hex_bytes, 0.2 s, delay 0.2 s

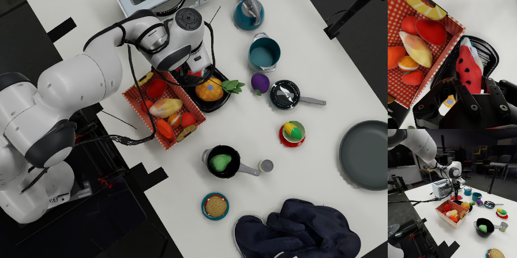R -28 1251 355, -4 100 -8, 27 9 96, 39. Camera 1375, 0 99 11, 100 0 0

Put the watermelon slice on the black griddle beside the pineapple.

7F58138D57C27DF798FF3
